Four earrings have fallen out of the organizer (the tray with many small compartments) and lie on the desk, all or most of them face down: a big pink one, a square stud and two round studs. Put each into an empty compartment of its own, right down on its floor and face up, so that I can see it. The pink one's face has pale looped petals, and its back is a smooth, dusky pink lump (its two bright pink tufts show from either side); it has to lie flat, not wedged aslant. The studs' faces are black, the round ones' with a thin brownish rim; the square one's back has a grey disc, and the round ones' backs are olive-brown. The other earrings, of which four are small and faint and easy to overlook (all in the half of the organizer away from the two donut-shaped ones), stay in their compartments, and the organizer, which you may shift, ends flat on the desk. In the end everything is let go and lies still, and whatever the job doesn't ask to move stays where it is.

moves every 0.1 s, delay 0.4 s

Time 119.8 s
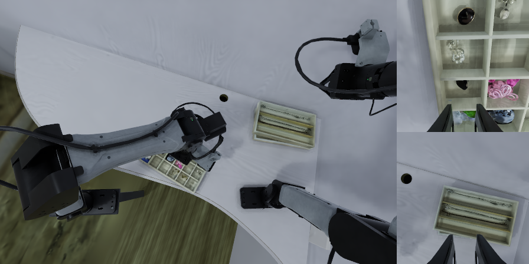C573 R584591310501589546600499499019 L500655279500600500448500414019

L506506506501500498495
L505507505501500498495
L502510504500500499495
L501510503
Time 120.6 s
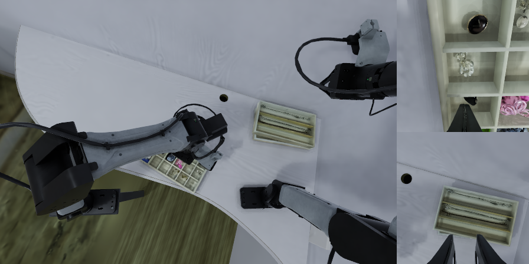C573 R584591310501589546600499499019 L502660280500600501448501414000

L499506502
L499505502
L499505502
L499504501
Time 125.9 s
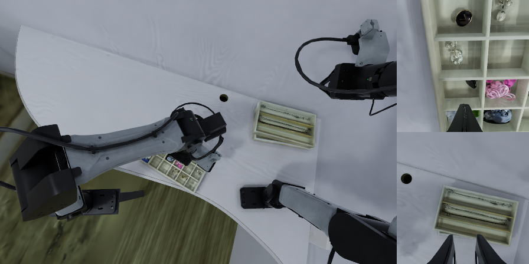C573 R584591310501589546600499499019 L500655278500600500448500414000

L502507500
L501506500
L501506499
L501506499
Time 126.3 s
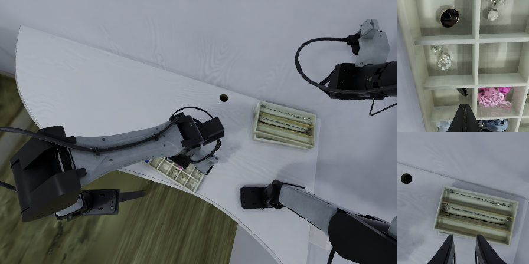C573 R584591310501589546600499499019 L499658277499600500448499415000

L500505499
L500504499
L500504499
L499504499
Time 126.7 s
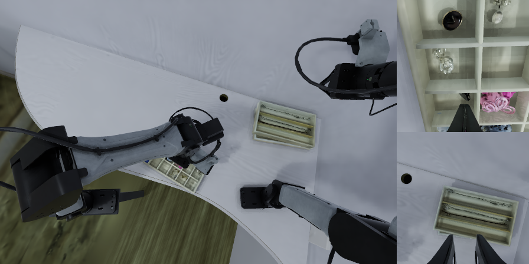C573 R584591310501589546600499499019 L499659277500600500448500415000

L499504499
L499504499
L499503499
L499502499
hold
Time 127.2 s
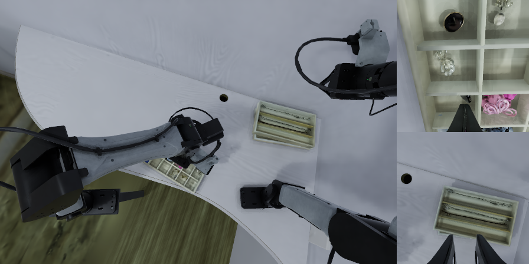C573 R584591310501589546600499499019 L499660277501600500448501415000

hold
hold
hold
L500501500
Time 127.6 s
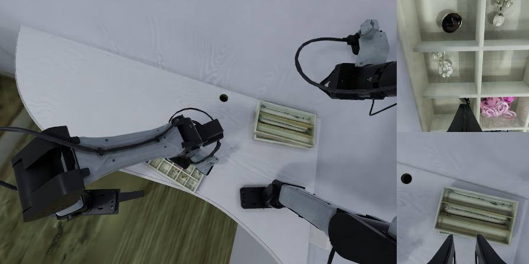C573 R584591310501589546600499499019 L499660277500600500448500414000

L500503500
L500503500
L500504500
L500503500
L500502499
L500502499
L500503499
L500503499
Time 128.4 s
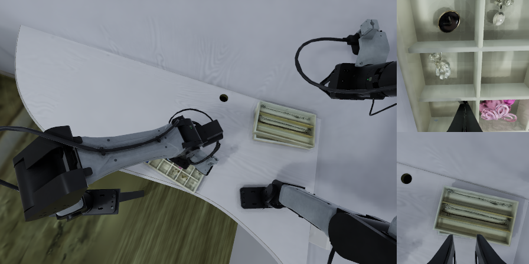C573 R584591310501589546600499499019 L499662277500600500448500414000

L500504499
L500504499
L500504499
L499504499
L499504499
L499504499
L499504498
L499504499
L499504498
L498504498
L498504497
L498504497
L497504496
L497504496
L498504496
L498504497
L499504497
L498504497
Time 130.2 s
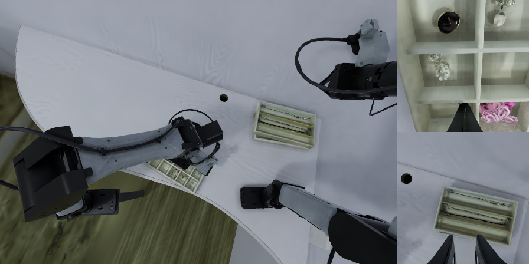C573 R584591310501589546600499499019 L499662277500600501448501414000

L499504497
L498504497
L498504497
L498504496
L498503495
L497503495
L497503495
L497503494
L497502493
L497502494
L497502494
L497502494
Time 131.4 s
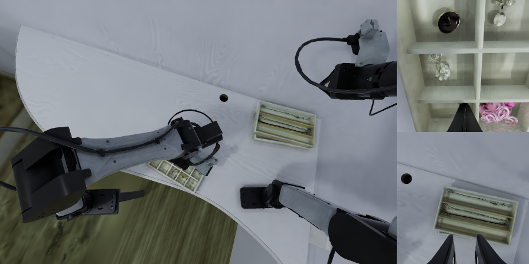C573 R584591310501589546600499499019 L499662276500600501448501414000

L497502494
L497502494
L497502494
L497502494
L497502494
L497502493
L496502493
L496501492
L496500492
L496500492
L496499492
L495498491
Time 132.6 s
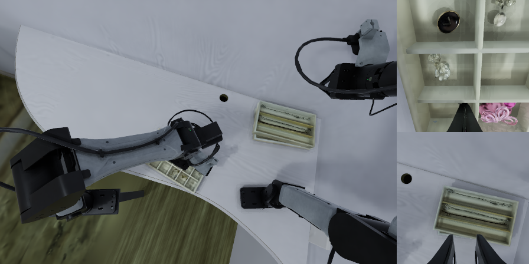C573 R584591310501589546600499499019 L499662276500600502449502414000

L495498491
L495498491
L496497492
L496497493
L496497493
L496497493
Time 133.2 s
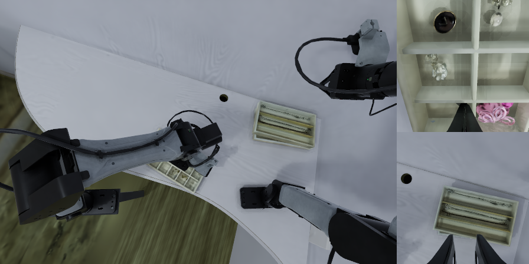C573 R584591310501589546600499499019 L499662276500600502449502414000

L497496494
L497497495
L498497496
L498497497
L499498498
L500500500
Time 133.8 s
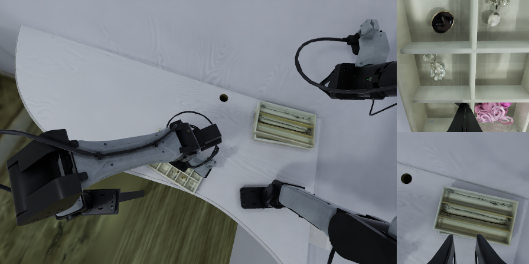C573 R584591310501589546600499499019 L498662275500600502448502414000

L500500500500500500500
hold
hold
hold
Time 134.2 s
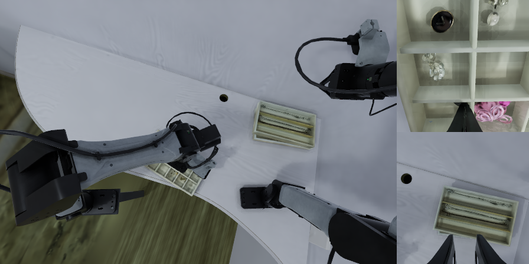C573 R584591310501589546600499499019 L497662274499600500448499414000

L501500502
L502500502
L502500502
L502500502
L502500502
L501500502
L502500502
L502500502
L502500502
L501500502
L502500501
L501500501
L501499502
L501500501
L501500501
hold
L501500501
L501500501
hold
L501500501
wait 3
L501501501
L500502500
L500503500
L500504500
L499505499
L499505499
L498505498
L498505498
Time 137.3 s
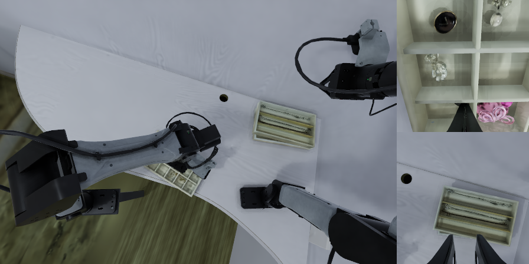C573 R584591310501589546600499499019 L497662274499600500448499415000

L497505498
L497505498
L497505498
L497504498
L497504498
L497504499
L498503499
L498503500
L499502500
L499501501
L500500502
L501500503
L501499503
L502498504
L502498504
L502498504
L503498505
L503498505
L503498504
L501500503
L501500504
L501500504
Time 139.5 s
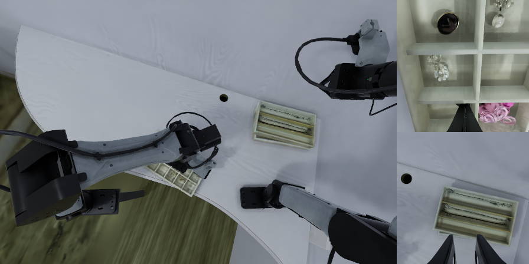C573 R584591310501589546600499499019 L498662274500600500448500414000

L501500504
L500500504
L500500504
L500500503
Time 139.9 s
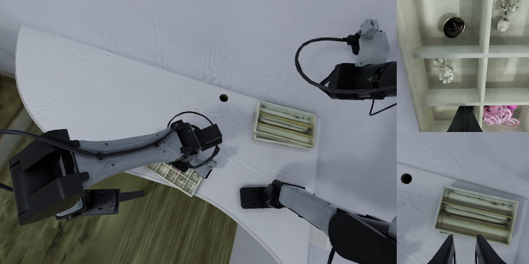C573 R584591310501589546600499499019 L499662274500600500448500414000

L500500503
L499500503
L498502501
L498502500
L499502499
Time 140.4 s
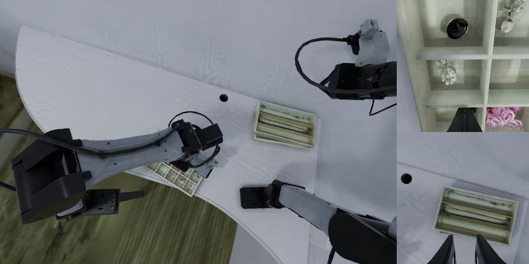C573 R584591310501589546600499499019 L499662275500600500448500414000

L500500500
hold
hold
hold
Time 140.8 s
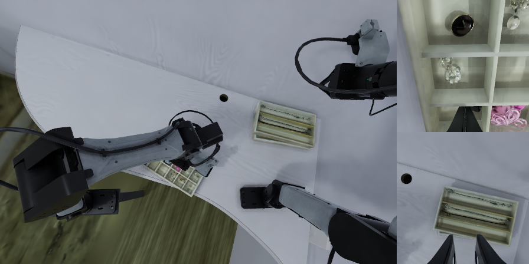C573 R584591310501589546600499499019 L499662276500600500448500415000

hold
hold
hold
hold
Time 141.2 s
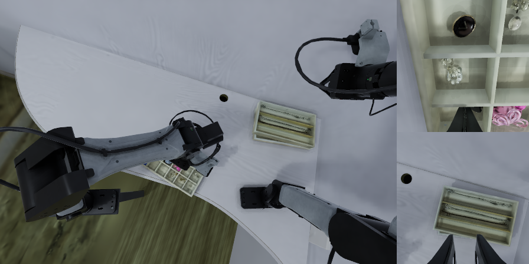C573 R584591310501589546600499499019 L499662276499600500448500415000

L500496500
L500493500
L500489500
L499487500
L496482501
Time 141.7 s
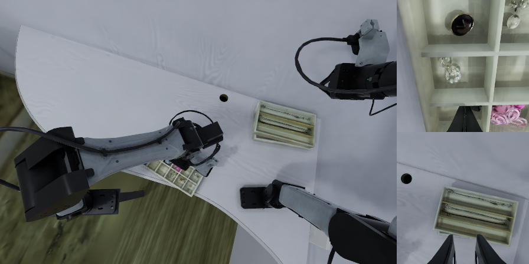C573 R584591310501589546600499499019 L499662276499600500448499415000

L493478502
L488477505
L487477507502500497500
L487478507502500496500
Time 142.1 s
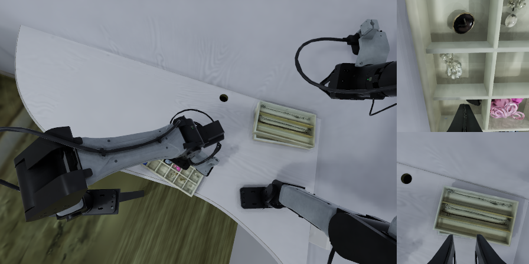C573 R584591310501589546600499499019 L499660276498600499448499415000

L489483504502501497500
L487489501
L487494500
L486495500
